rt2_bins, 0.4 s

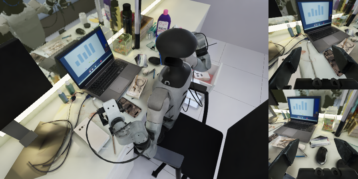R 164 -284 188, 88 36 -29, 36 -93 -5, 82. L 184 244 176, 82 -49 -31, -50 -86 3, 68. Camera -82 460 724, 31 -52 -80, -86 -52 0

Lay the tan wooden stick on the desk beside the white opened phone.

0 128 128 128 128 128 128 0 149 64 106 143 147 73 140
